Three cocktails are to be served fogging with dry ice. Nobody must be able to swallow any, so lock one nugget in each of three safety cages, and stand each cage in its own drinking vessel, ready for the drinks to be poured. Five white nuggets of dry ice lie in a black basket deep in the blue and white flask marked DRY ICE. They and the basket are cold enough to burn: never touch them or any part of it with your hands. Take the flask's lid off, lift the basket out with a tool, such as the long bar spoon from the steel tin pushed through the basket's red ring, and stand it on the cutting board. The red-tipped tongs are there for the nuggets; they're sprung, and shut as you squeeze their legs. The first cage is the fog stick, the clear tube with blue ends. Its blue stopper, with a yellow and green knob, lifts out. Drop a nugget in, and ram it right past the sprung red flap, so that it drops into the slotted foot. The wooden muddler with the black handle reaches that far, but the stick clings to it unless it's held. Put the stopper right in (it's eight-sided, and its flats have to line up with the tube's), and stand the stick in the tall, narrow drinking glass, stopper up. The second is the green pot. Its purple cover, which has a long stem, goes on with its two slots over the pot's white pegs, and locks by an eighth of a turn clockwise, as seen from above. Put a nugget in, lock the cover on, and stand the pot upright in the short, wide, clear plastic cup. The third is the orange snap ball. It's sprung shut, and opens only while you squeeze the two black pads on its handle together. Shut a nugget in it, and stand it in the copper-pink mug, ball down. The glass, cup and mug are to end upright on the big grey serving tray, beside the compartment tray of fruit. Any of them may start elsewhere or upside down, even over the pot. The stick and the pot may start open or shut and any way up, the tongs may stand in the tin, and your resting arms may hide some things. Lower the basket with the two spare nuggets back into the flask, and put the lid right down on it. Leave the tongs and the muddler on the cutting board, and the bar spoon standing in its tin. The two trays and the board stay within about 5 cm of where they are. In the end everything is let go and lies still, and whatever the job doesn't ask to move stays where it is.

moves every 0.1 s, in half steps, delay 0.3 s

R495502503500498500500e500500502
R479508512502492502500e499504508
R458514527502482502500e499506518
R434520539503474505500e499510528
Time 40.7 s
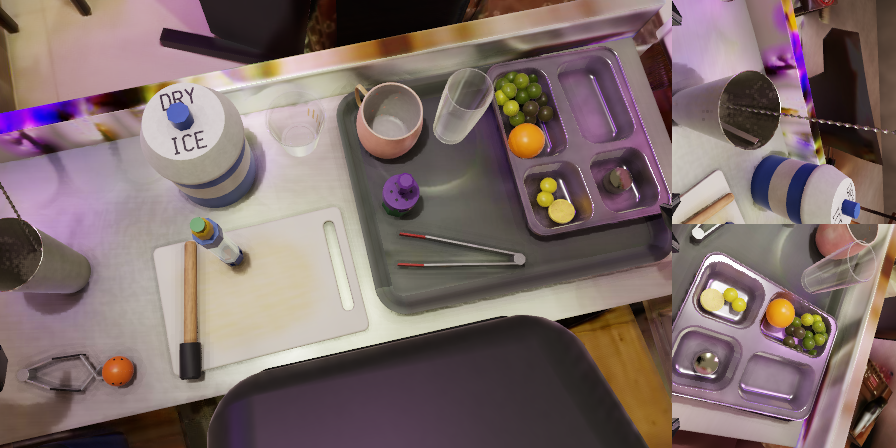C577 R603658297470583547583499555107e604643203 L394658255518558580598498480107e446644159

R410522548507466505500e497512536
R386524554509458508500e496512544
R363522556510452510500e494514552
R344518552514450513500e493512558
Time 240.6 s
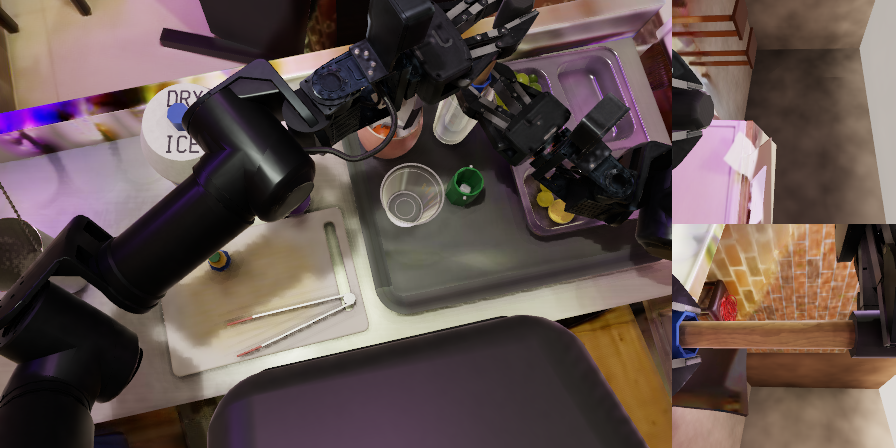C577 R541661335430500572572500570031e618601274 L546625333587500549549500413028e435637249

L500534498
L500536498
L500538498
L501528496
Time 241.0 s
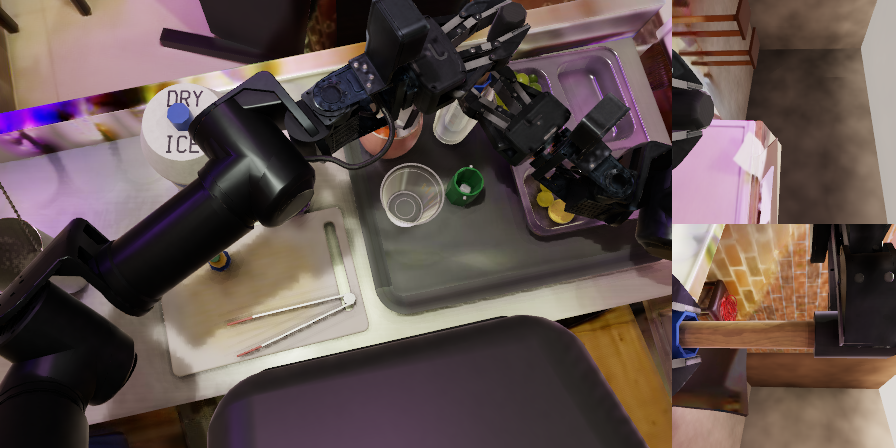C577 R541661335430500572572500570031e618601274 L546630333587499549549500413028e435637248

L503526496e495496503
L503530496e495494505
L500536498
L500532498
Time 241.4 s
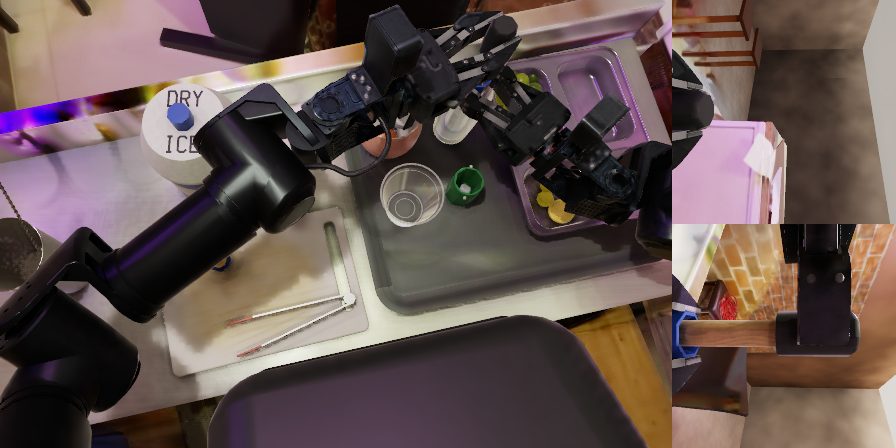C577 R541661335430500572572500570031e618601274 L546636333587499549549499413028e435638247

L500532498
L503532496
L500534498
L500542498
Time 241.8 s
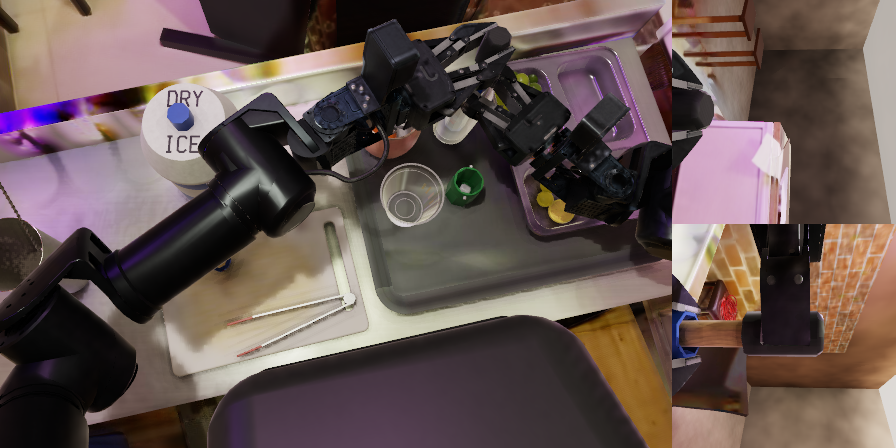C577 R541661335430500572572500570031e618601274 L545641333587499549549500413028e435638247

L501546496e500500500
L501536496e497496504
L500520498
L498516498
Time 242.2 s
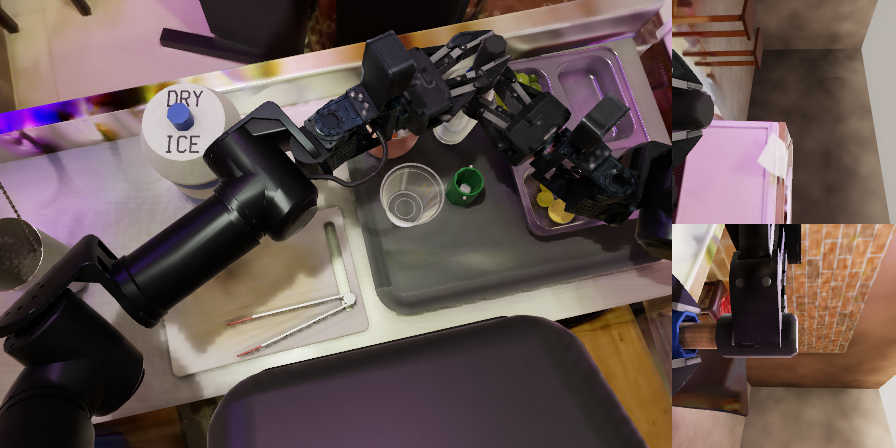C577 R541661335430500572572500570031e618601274 L546647333587499549549499413028e436639246

L498494498
L500476498
L500434498
L502400498
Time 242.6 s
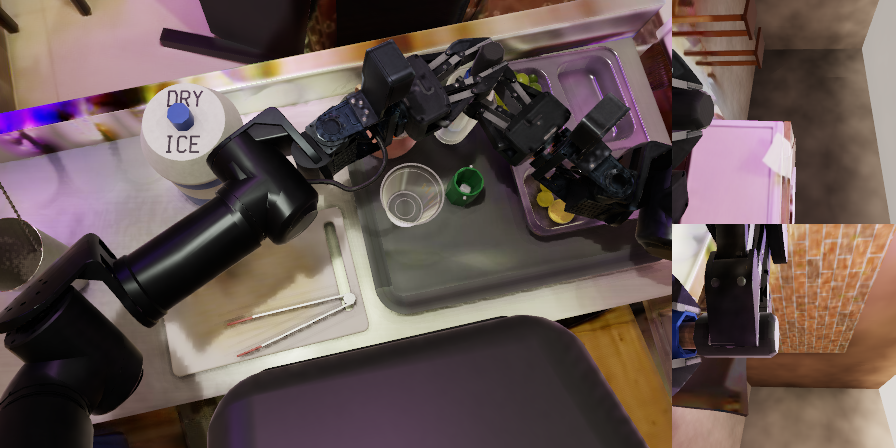C577 R541661335430500572572500570031e618601274 L545648333587500549549499413028e435638247

L503382496
L503384496
L503384496e481452537
L503382496e485448538
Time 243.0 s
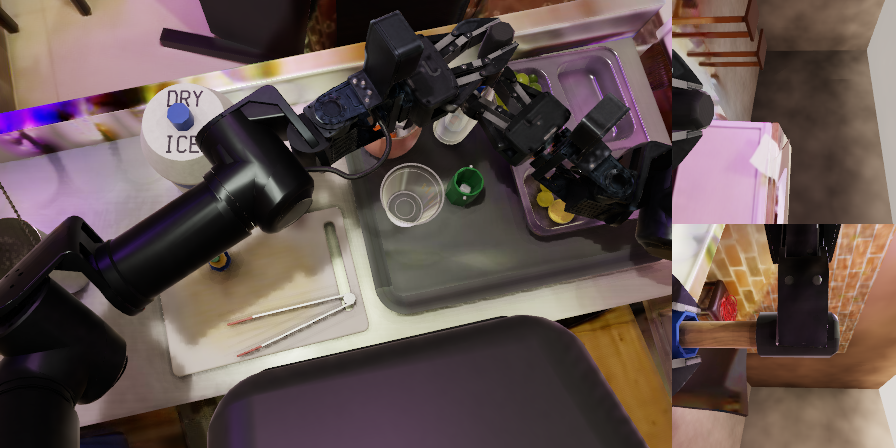C577 R541661335430500572572500570031e618601274 L545633333587501549549499413028e432634251

L503404494
L503426496
L500466500
L500484498
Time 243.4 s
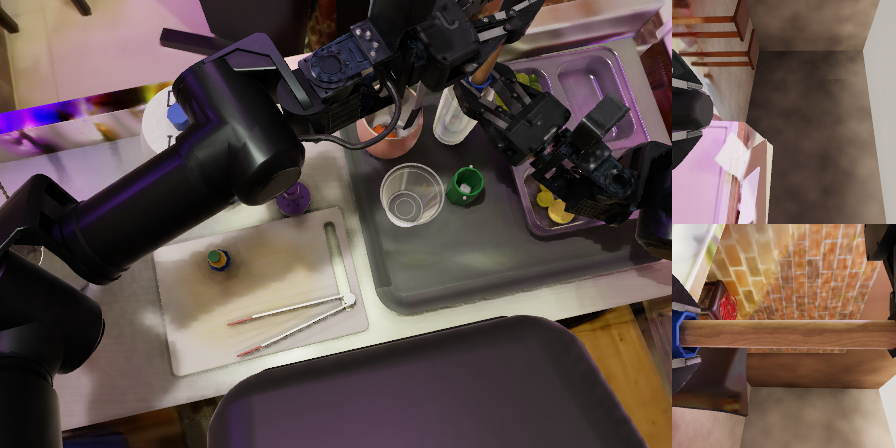C577 R541661335430500572572500570031e618601274 L546612333587500549549499413028e429627256

hold
hold
hold
hold
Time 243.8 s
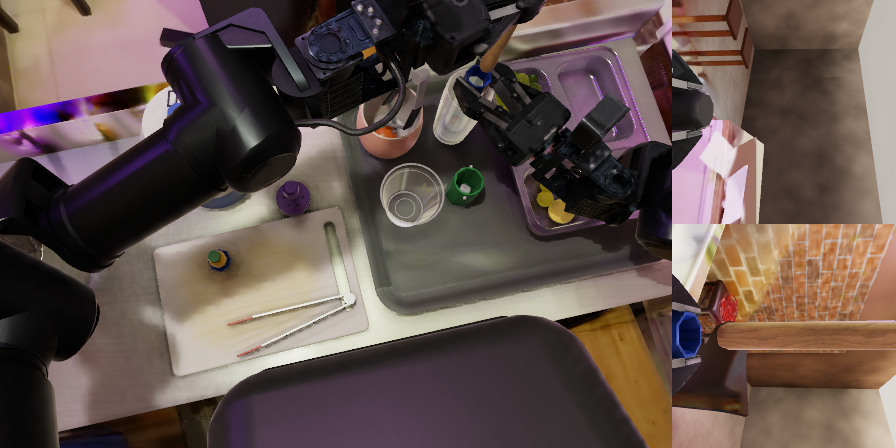C577 R541661335430500572572500570031e618601274 L546607332587500549549500413028e428623258

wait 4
L494500499497498504490e493490503
L479496494490498510490e476472508
L460492484485496517490e455450510
L446488472483496523490e443436510
L443492459486498530490e440430505
L447496456491498529490e449438501
L463492469497500518490e466458498
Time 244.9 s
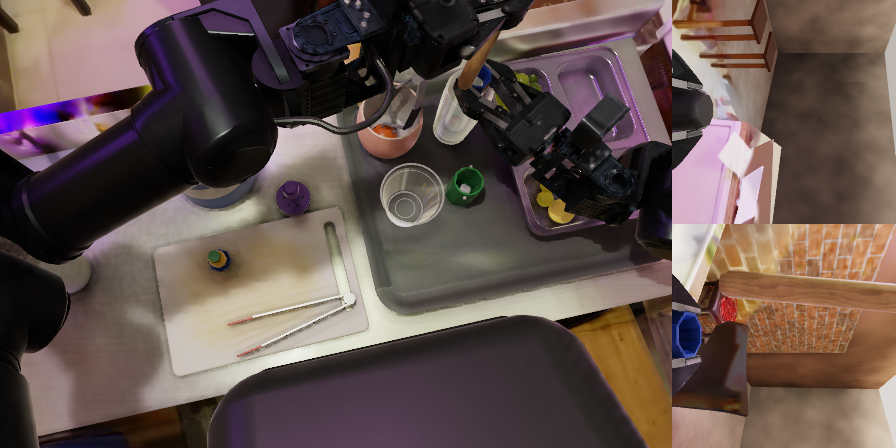C577 R541661335430500572572500570031e618601274 L539608329585516550551494414028e422616259

L484494487499500508490e486482497
L496498499
hold
hold
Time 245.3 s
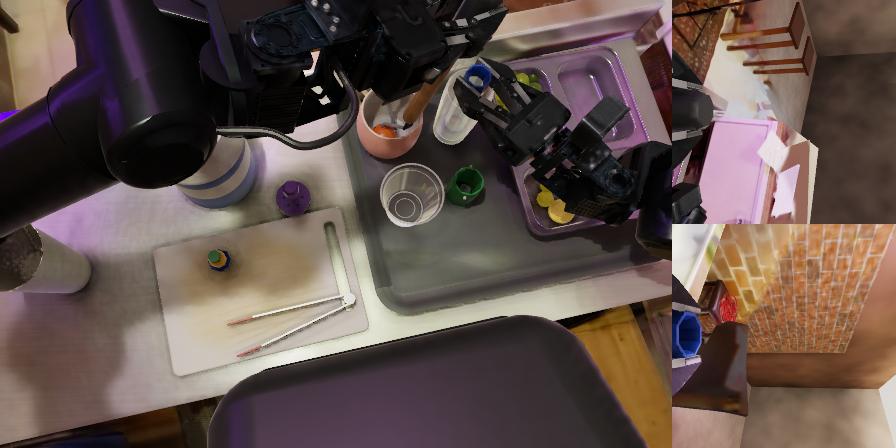C577 R541661335430500572572500570031e618601274 L531608322581531549552497415028e414607260

hold
L500518498497500504490e500502500
L497572493485498514490e502500502
L487642483468494529490e505498505
L468702466457492545490e509496508
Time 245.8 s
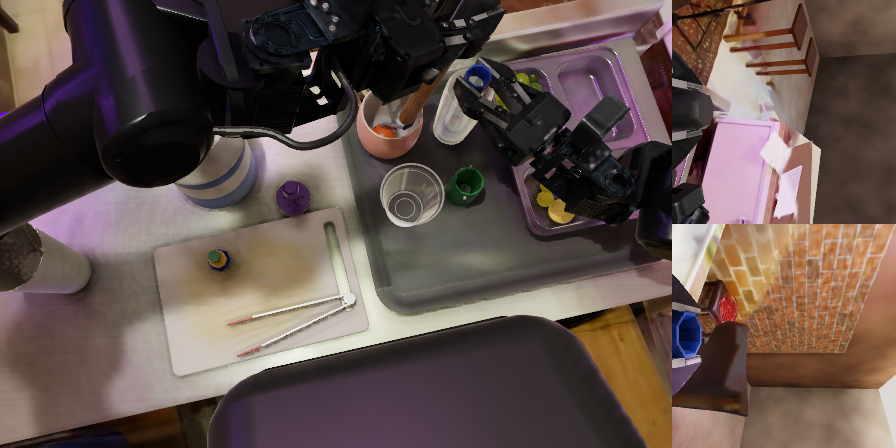C577 R541661335430500572572500570031e618601274 L531608322581532549552497415028e415607260

L441732444451492556490e510494510
L409742422449492564490e510492510
L377730408450494570490e508492510
L354700398454496571490e508492510
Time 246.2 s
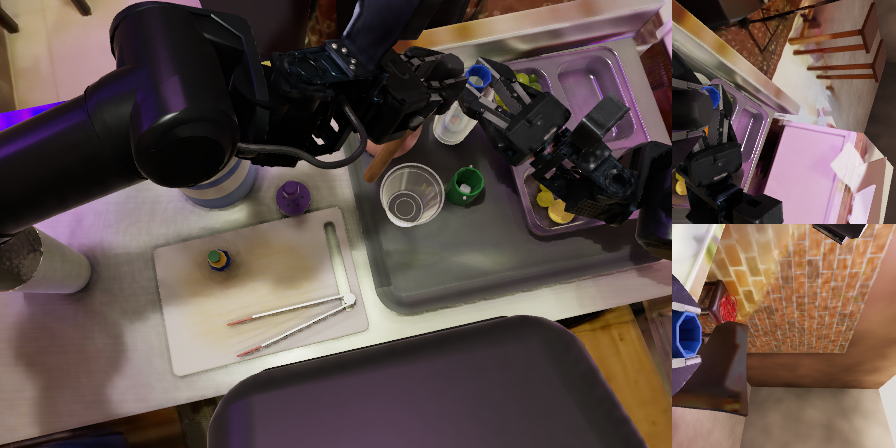C577 R541661335430500572572500570031e618601274 L525645315565566539559489420028e416606261

L345658402461498566490e507492507
L355616414467500557490e505492505
L382576435476500544490e503492505
L426540462487500528490e502494502
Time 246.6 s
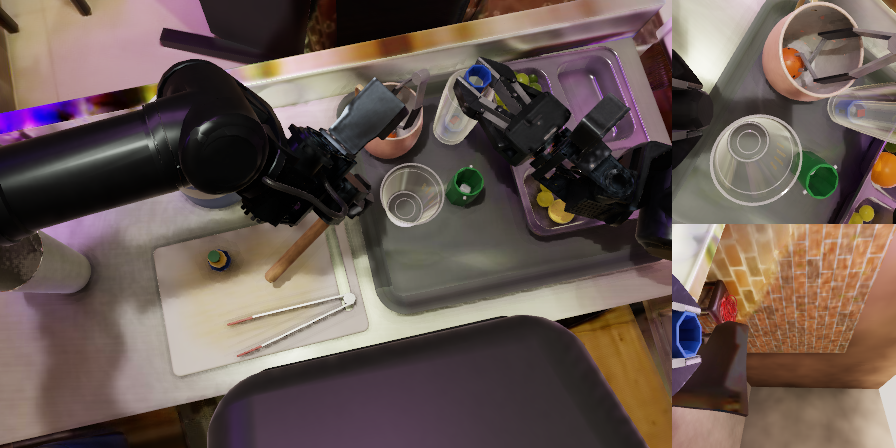C577 R541661335430500572572500570031e618601274 L497685295523596513566495425028e418604263

L468516486496500511490e500498500
L492504497
hold
hold
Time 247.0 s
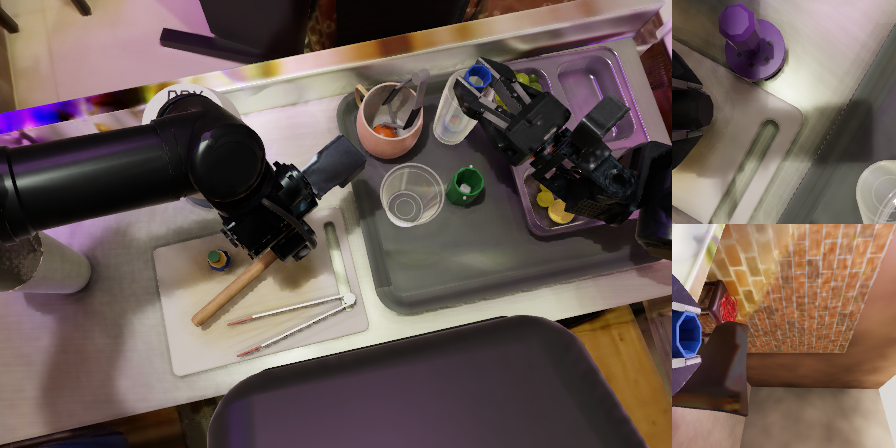C577 R541661335430500572572500570031e618601274 L481695286502600502566500425028e418604263

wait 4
L500512502
L500524502
L501526496
L501528494
L501530496
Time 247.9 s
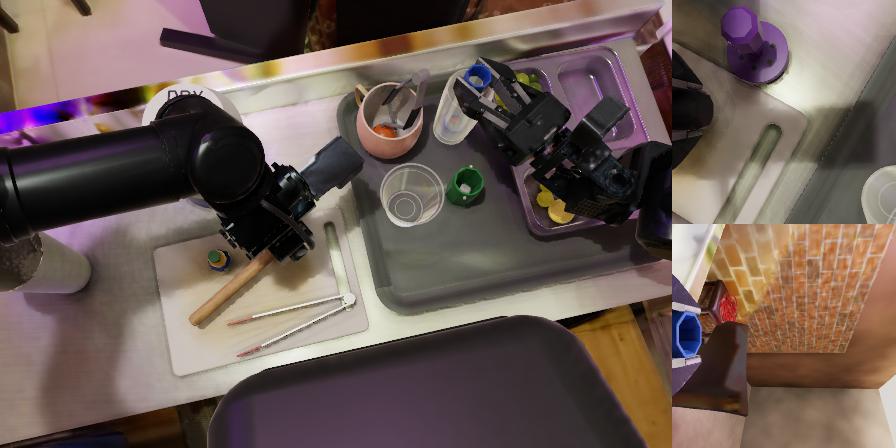C577 R541661335430500572572500570031e618601274 L480697286502600503566501425028e419604263

L501520496
L503508496
L503506496498500500520
L501506494498500500520
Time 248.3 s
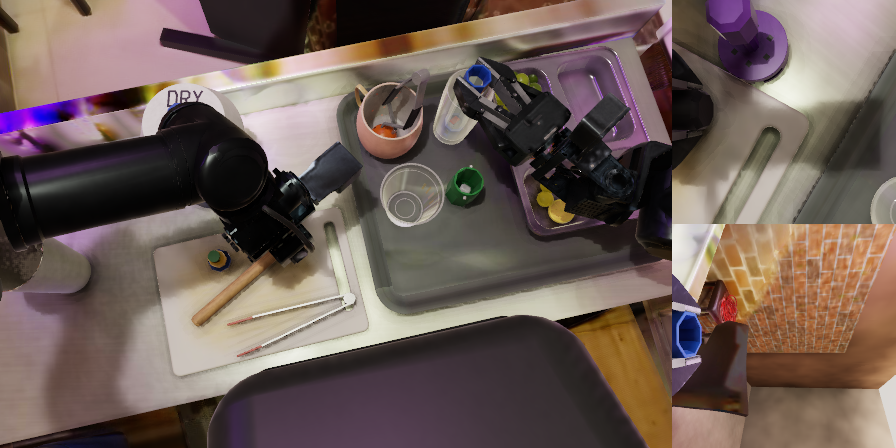C577 R541661335430500572572500570031e618601274 L480701286502600503566501425028e419606263

L501506496498500500517
L500504498498500500505
L500502498
L501502496
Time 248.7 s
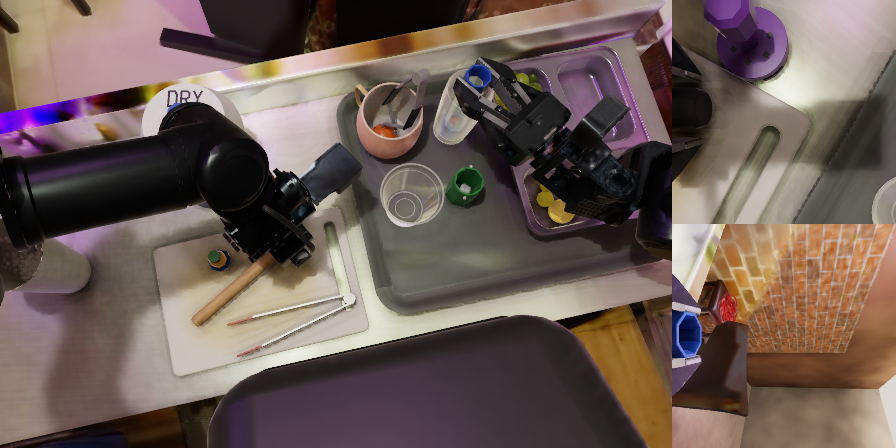C577 R541661335430500572572500570031e618601274 L480702286502600502566500425046e420607263

L501502496
L501502496
L501482496
L501462496
L510432500507496497523
L519412497513490494523
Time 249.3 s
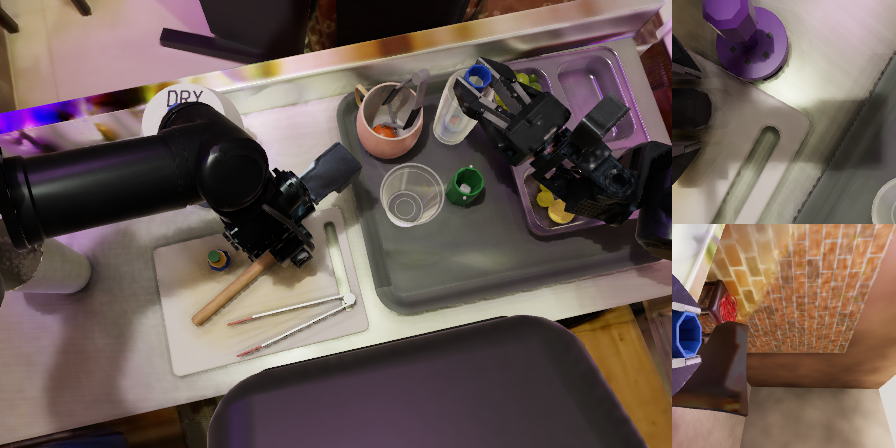C577 R541661335430500572572500570031e618601274 L480701285502600501567499425047e419605263

L532402492520482490516
L537400487525478488500
L540400481527476487500
L541400479527476487500
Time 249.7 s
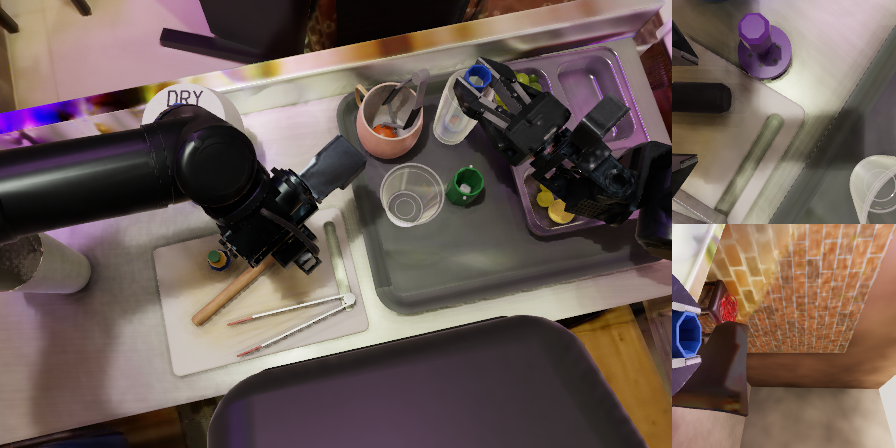C577 R541661335430500572572500570031e618601274 L484685284504599509573503431069e414601261

L541400477525478486500
L543400477525478486500
L534422482518484489500e501466508
L527444485514490492500e505456515
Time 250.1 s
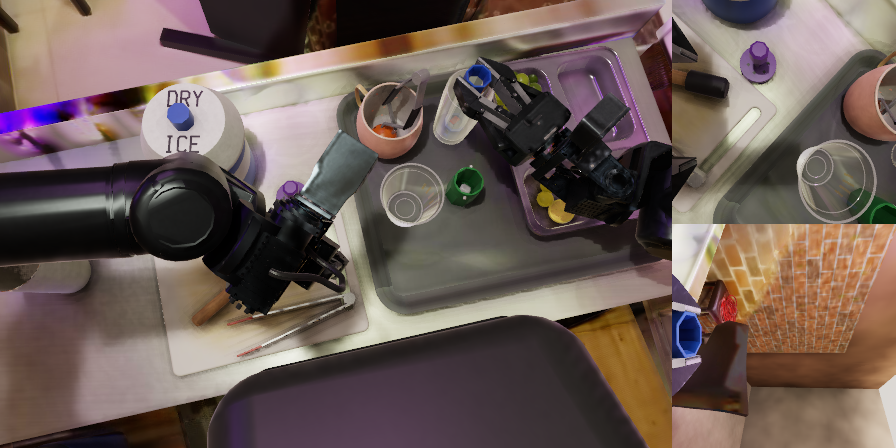C577 R541661335430500572572500570031e618601274 L491665280509595529584509447069e407597258

L511470496509496498500
L505490497
hold
hold
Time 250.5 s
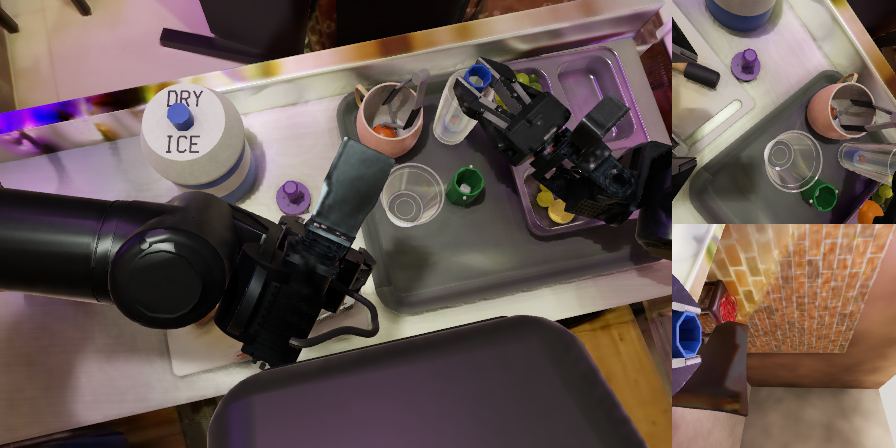C577 R541661335430500572572500570031e618601274 L497653278511591540589509456069e407593258

hold
L500502500e498504498
L497506504503498496500e492512490
L493514507507496493500e481522480
L489520506508494489500e473530469
L485528505508494487500e467538459
L479532504511494486500e463542448
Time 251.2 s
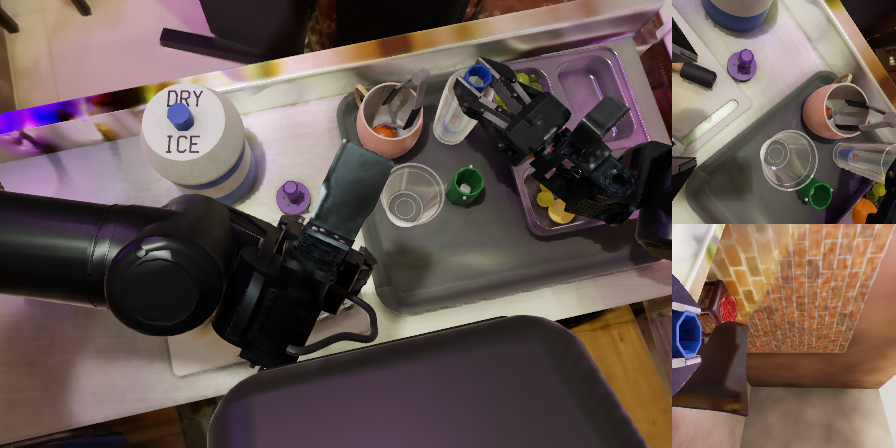C577 R541661335430500572572500570031e618601274 L496654279512589543590508457069e405595256

L475534502513492486500e460544440
L470534496512492488500e462542432
L465534489512494490500e461538426
L462530487514494490500e462530420
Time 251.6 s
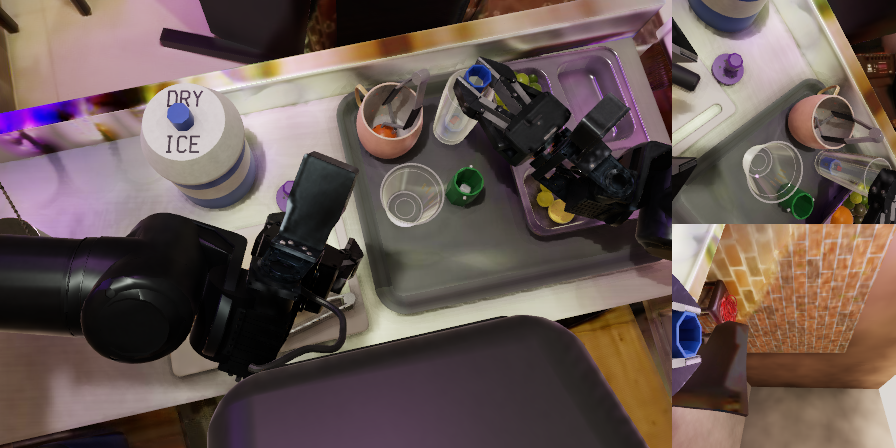C577 R541661335430500572572500570031e618601274 L492659282519583553592504462069e398601247

L461528481516494493500e466524418
L462526477513496496500e470518421
L465524471511498498500e475512426
L466516473510498500500e478504433
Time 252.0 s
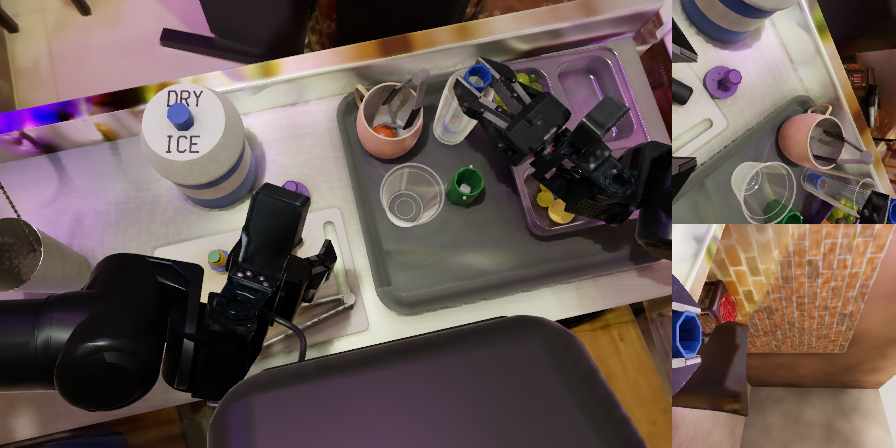C577 R541661335430500572572500570031e618601274 L484664281521574564594503466069e391607232

L471512472508500499500e483500440
L478508476508500501500e487498451
L483506483506500501500e492498466
L492504488e496498479
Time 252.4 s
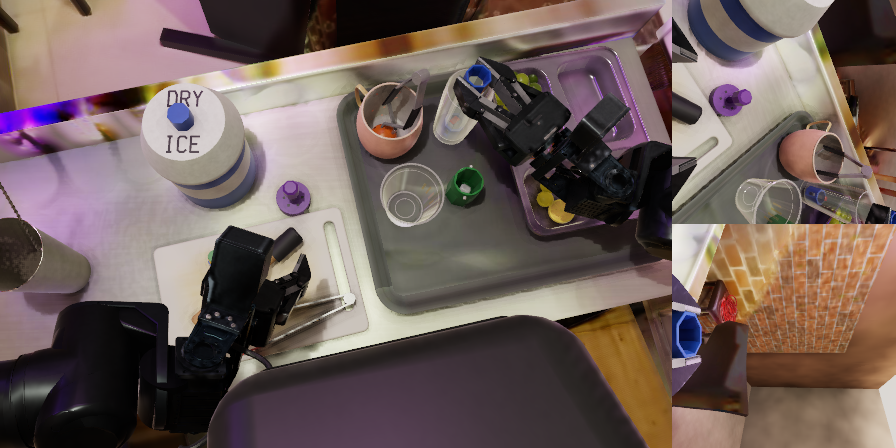C577 R541661335430500572572500570031e618601274 L478667277522567571594505466069e386609219

L495504493e498500491
hold
hold
hold
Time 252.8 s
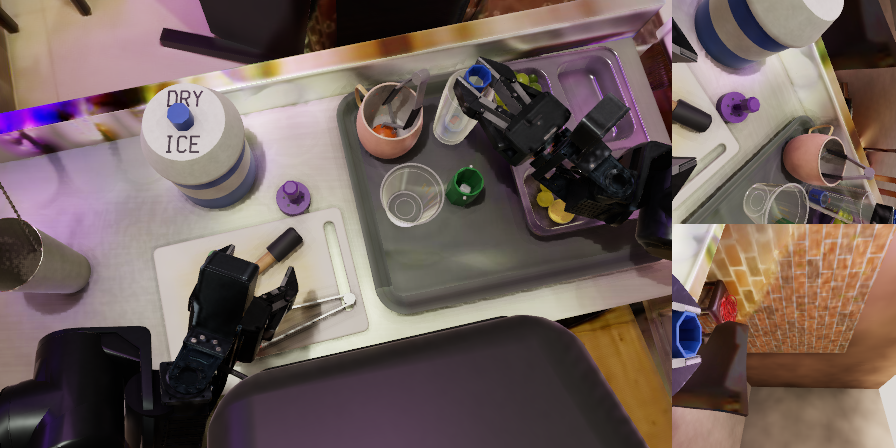C577 R541661335430500572572500570031e618601274 L475668275521566572594507466069e384608213

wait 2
L497502504502498500500e500504500
L489510516505492497500e501508494
L476524530507486493500e502512488
L464536538512482492500e504516480
L452544538514478490500e505520474
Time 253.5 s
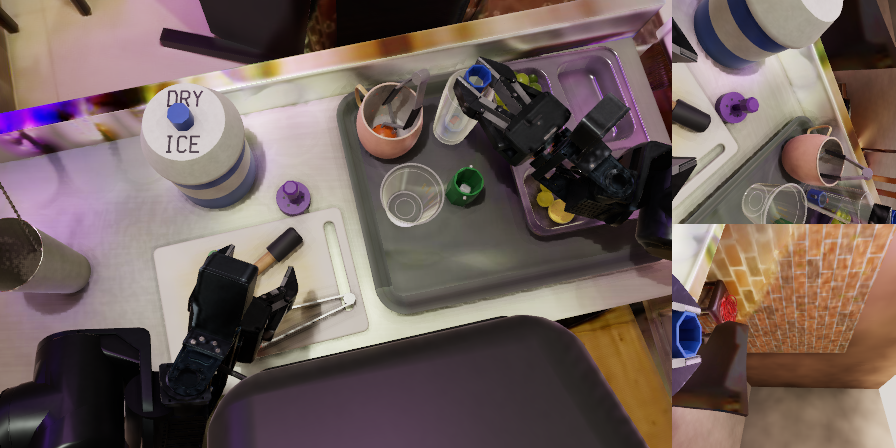C577 R541661335430500572572500570031e618601274 L475668276521564574595506468069e385609212

L444550530516480491500e504520468
L437554519520484493500e505520464
L438554503521488494500e505518462
L446550482521494496500e505516460
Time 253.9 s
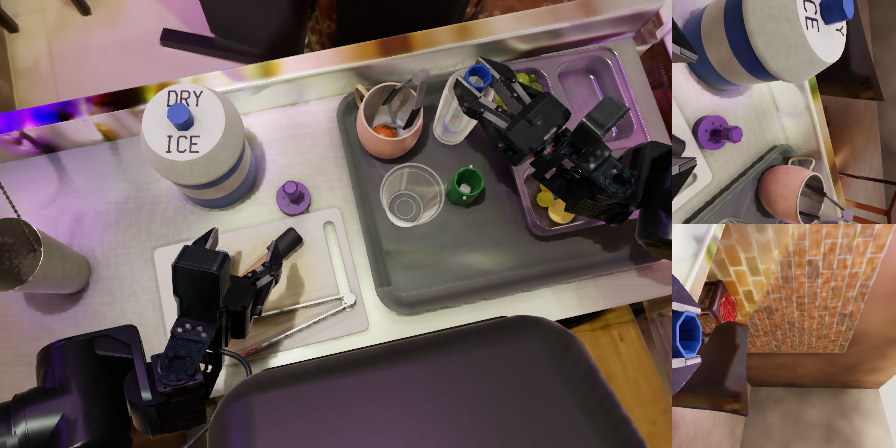C577 R541661335430500572572500570031e618601274 L467674285515553584598501481069e385612208

L456544463521502498500e505514460
L466540451516506499500e505510462
L476536445513510498500e504508466
L486526444511512498500e505506472
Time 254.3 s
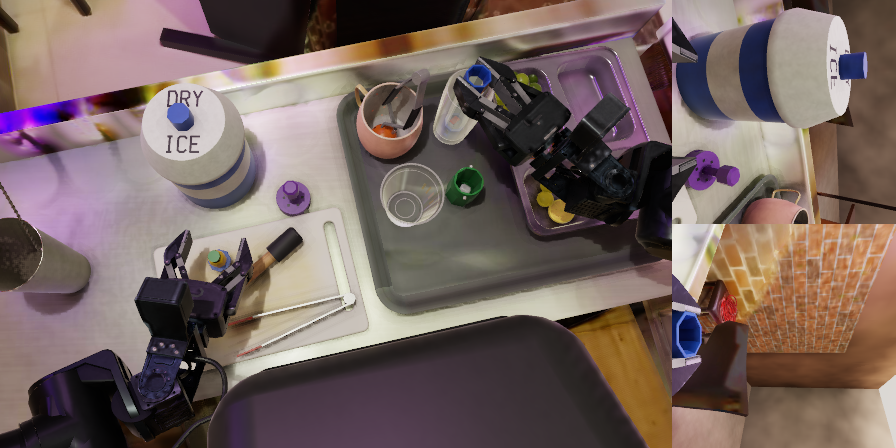C577 R541661335430500572572500570031e618601274 L457681283515535592599500484069e386615200

L489520451508508499500e504504478
L496514469504506501500e503504486
L498508487e501502494
hold
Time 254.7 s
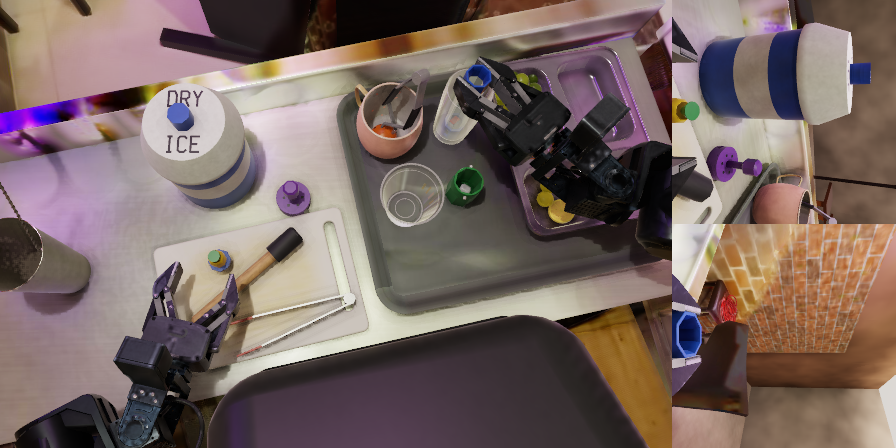C577 R541661335430500572572500570031e618601274 L454685273523526594597500477069e387616195

L496500501
hold
hold
hold
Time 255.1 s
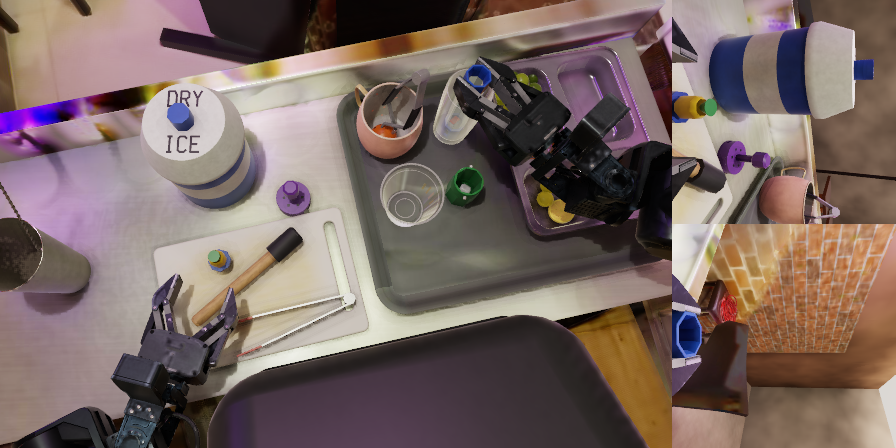C577 R541661335430500572572500570031e618601274 L454686271524526594597500475069e387616194

hold
L500508512500500500487
L502512523500500500487
L504510523502500500491
L504510523
L505512525
L505512529
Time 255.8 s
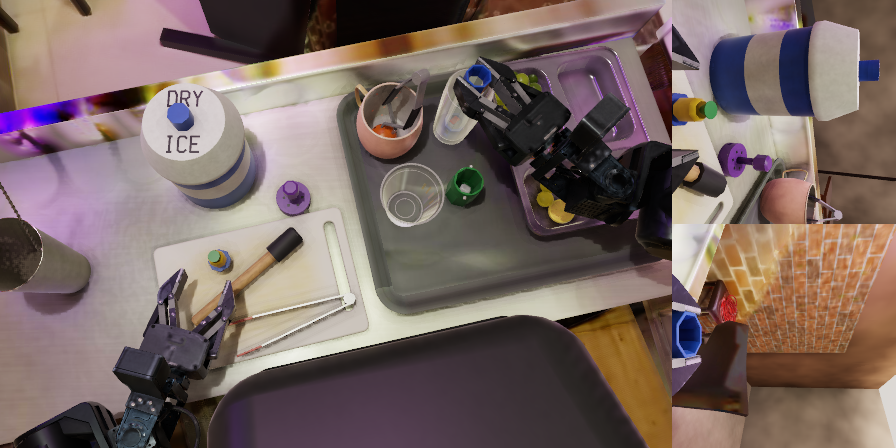C577 R541661335430500572572500570031e618601274 L455688274524526594597500475058e388618195

L505512529
L505514527
L507514528
L507514528
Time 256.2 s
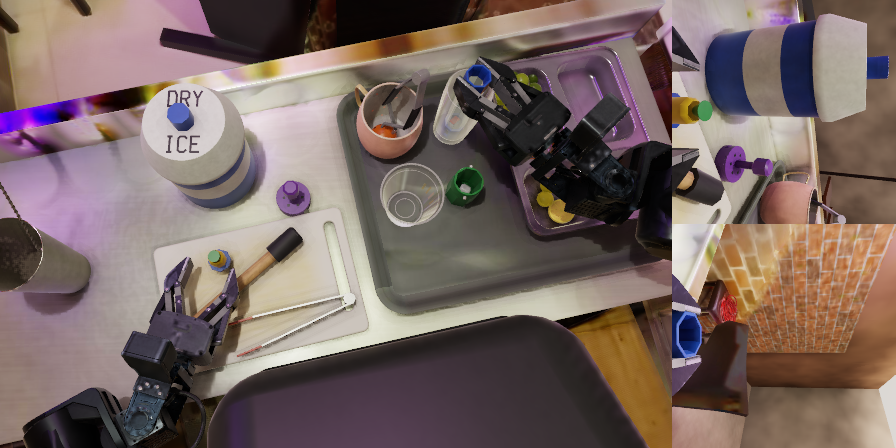C577 R541661335430500572572500570031e618601274 L455690278524526594597500475058e390621197

L505506519
L502500509
L499500504500502500460
L499500504500502500460
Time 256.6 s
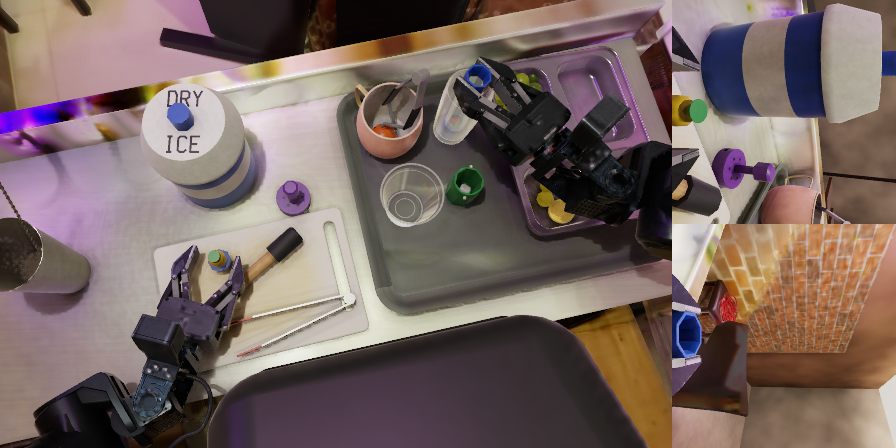C577 R541661335430500572572500570031e618601274 L457693282524526594597500475058e391624199

L497500504500500500461
L500498502500498500480
L500500502500498500486
L500500502500500500486
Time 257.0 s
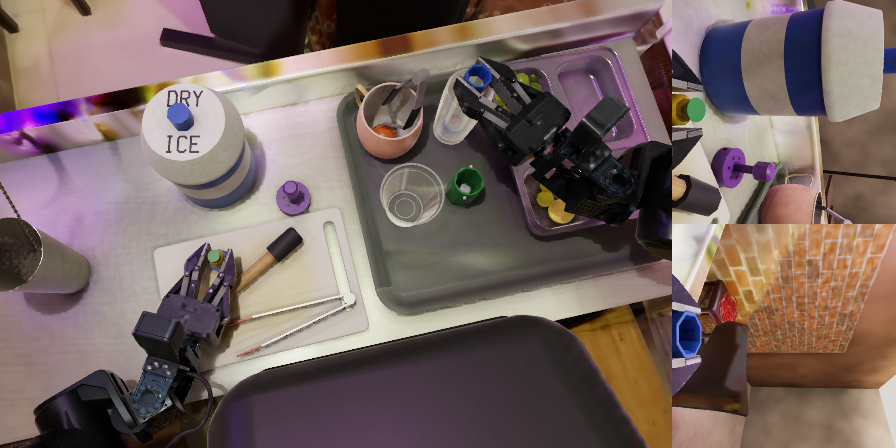C577 R541661335430500572572500570031e618601274 L457693283525526593597500474022e391624199

L502500502500500500486
L500490502
L500478502
L507446507
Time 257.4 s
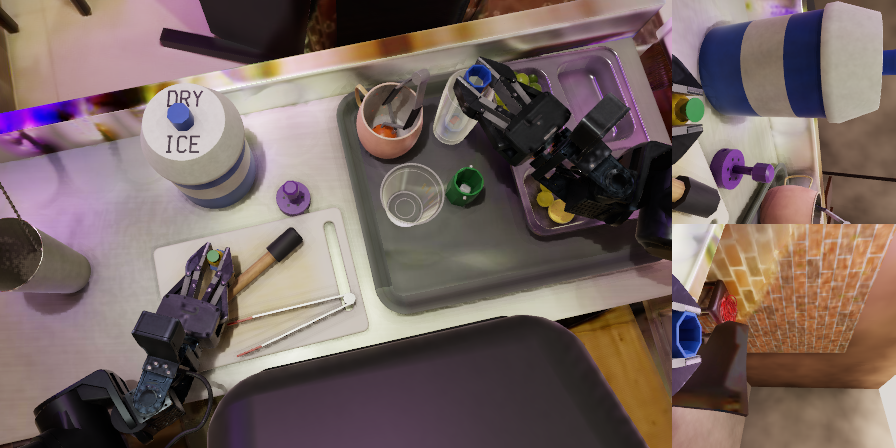C577 R541661335430500572572500570031e618601274 L457693283525526593597500475022e391623199

L512420510
L534408525503504496490
L553416534503506496490
L565418543503506496490
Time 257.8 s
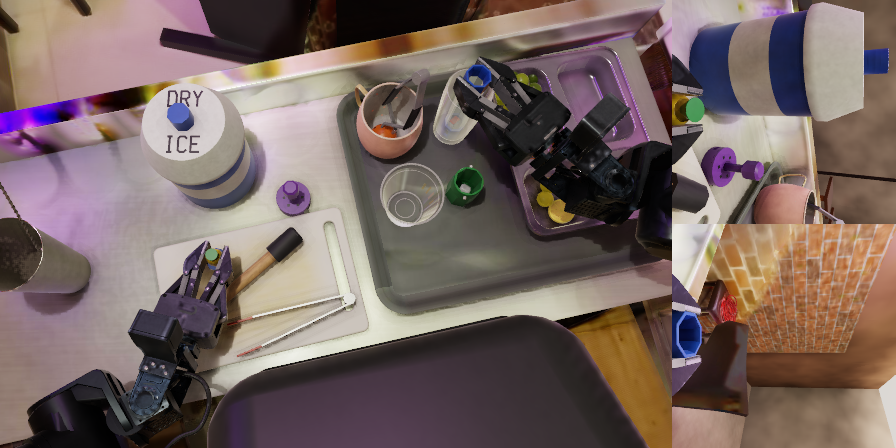C577 R541661335430500572572500570031e618601274 L458684283524526593597500475022e389620199

L567418545503504496490
L571416546505506495490
L571418544505506495490
L571418544505506497490
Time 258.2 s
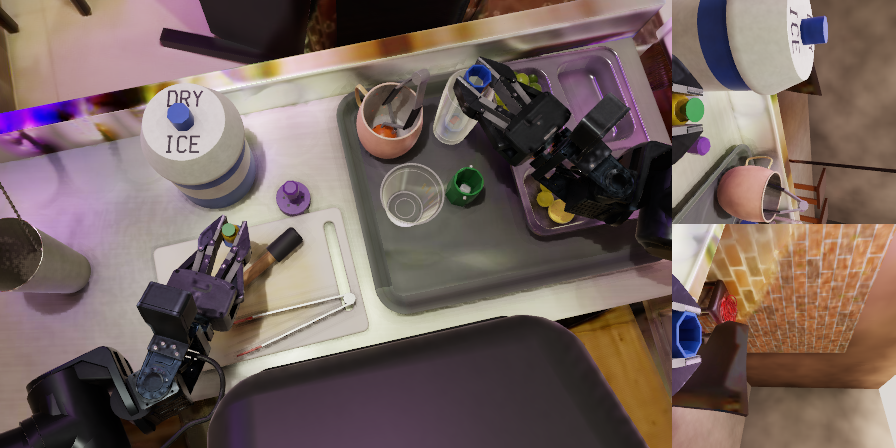C577 R541661335430500572572500570031e618601274 L469670290528527592596499472022e388617203

L573416544505506497490
L571414544505506495490
L571414544505506495490
L555432535505506497490
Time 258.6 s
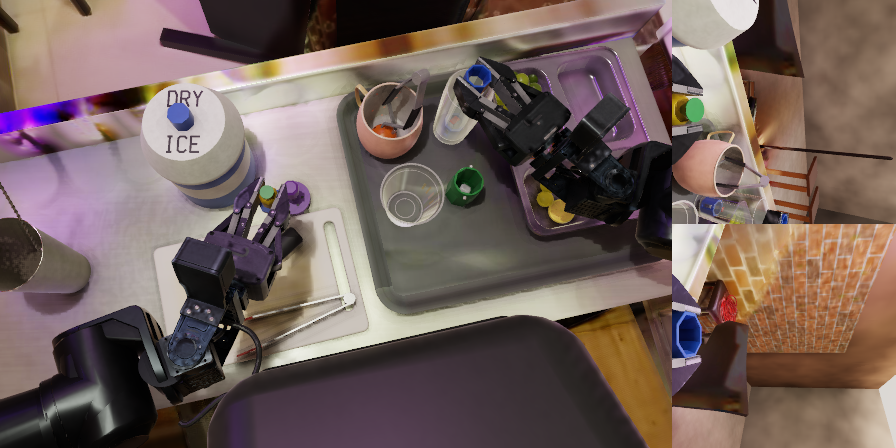C577 R541661335430500572572500570031e618601274 L483656298531525591595497468022e390620212

L542446526505504497490
L520474514
L509484504
L502496500
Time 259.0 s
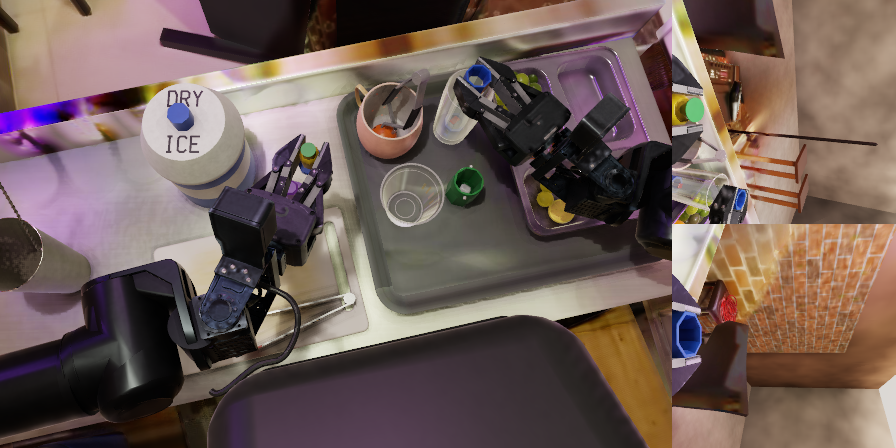C577 R541661335430500572572500570031e618601274 L494643305535523591594495465022e394623221

L502496500
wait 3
L511500508500504500490e506502511
L539508532502510502490e522510535
L571516564502518502490e546516568
L606518585502528502490e568514596
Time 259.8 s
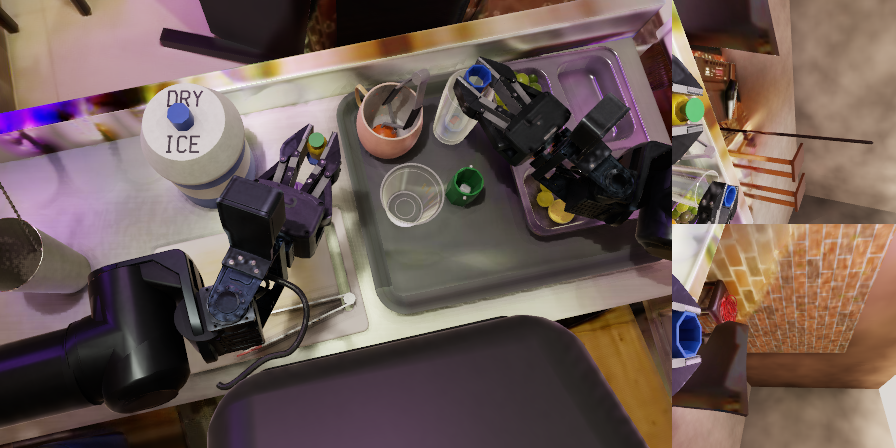C577 R541661335430500572572500570031e618601274 L496642305536522590593494464022e398624226

L629510593501532506490e587504612
L644498592501534508490e600490616
L646484580503534507490e604476609
L631482563503530507490e597468591
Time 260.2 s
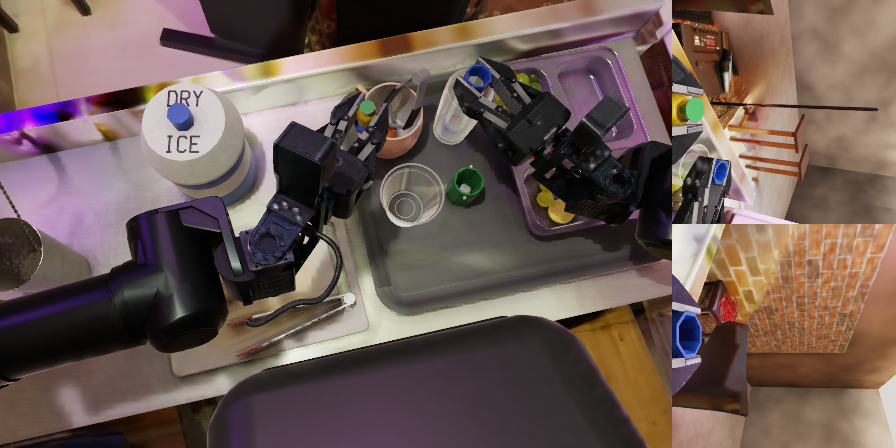C577 R541661335430500572572500570031e618601274 L516645320552524582585496447022e409625240

L606484544501522506490e581468568
L564488526499514506490e552476540
L524496511499506504490e521490516
L503500507
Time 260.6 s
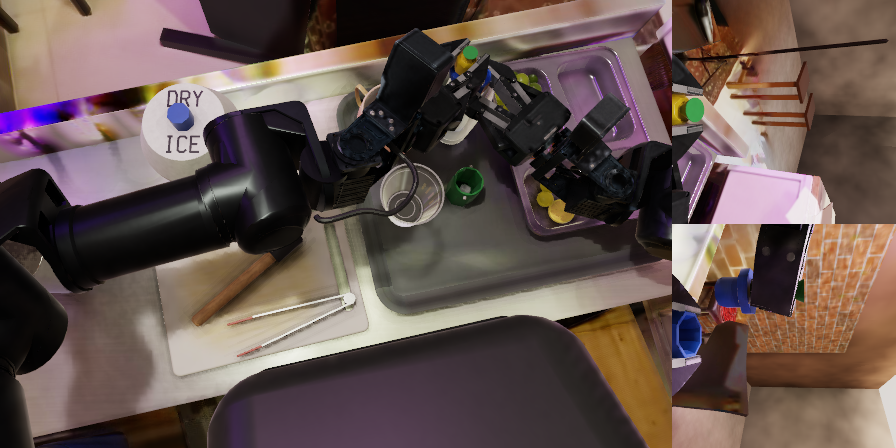C577 R541661335430500572572500570031e618601274 L543642333568525569571499430022e426622258

hold
hold
hold
hold
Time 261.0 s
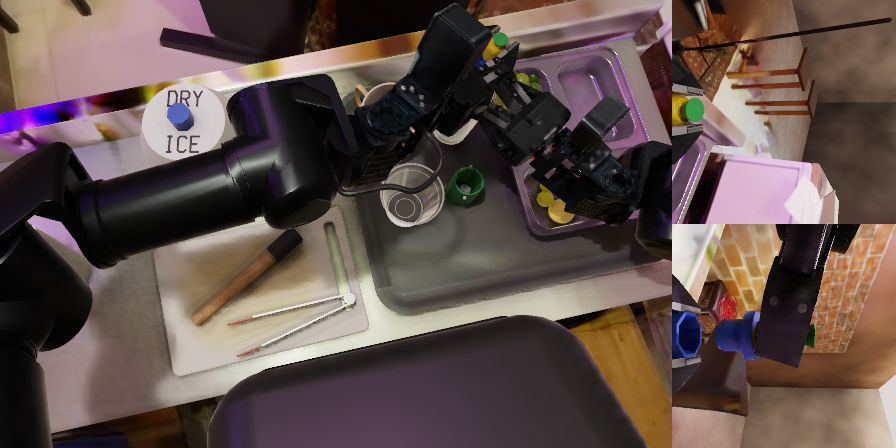C577 R541661335430500572572500570031e618601274 L546642334569527567570500428022e431620261

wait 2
L500504500
L498506500
L498510498
L498516498
L498520498500500498490
L498520498
L496524497
L496522497
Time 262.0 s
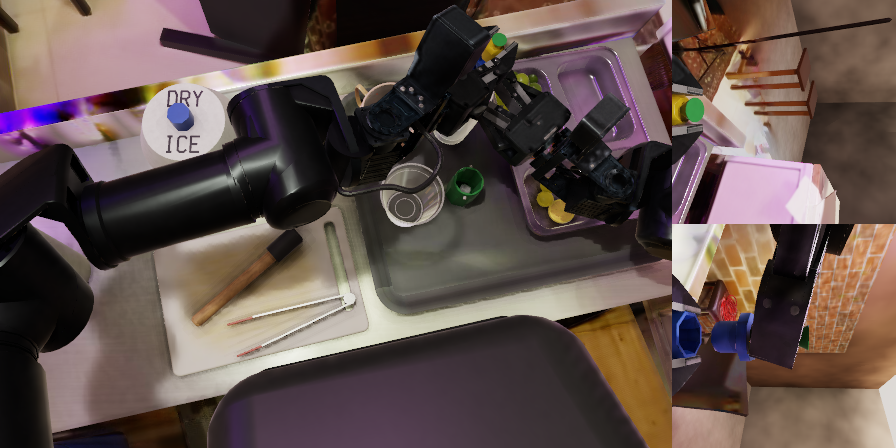C577 R541661335430500572572500570031e618601274 L546643334569526567569501428022e431621261

L496524497
L498526498
L498530498
L501530496
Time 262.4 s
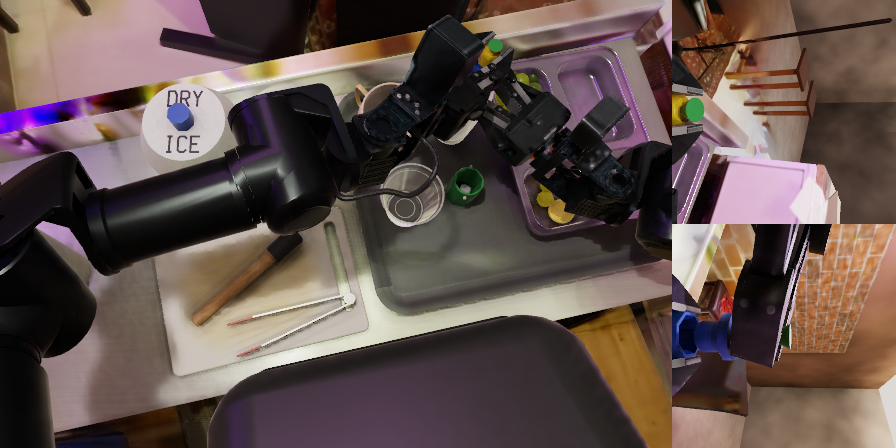C577 R541661335430500572572500570031e618601274 L546646334569525567569501428022e431623260

L501524496
L498520498
L498520498
L498520498
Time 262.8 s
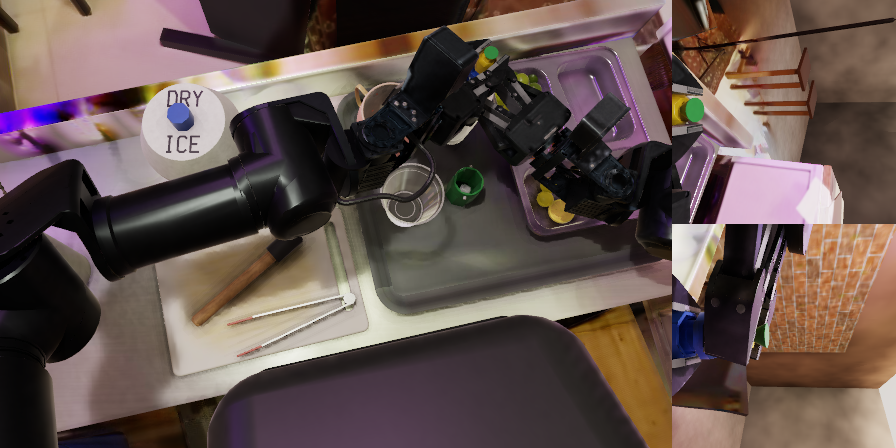C577 R541661335431500572572500569031e618601274 L546649334570525567569500428022e431624259

L497520495497498504526
L497520495497498504526
L499512496498500502521
L500506498500500500506
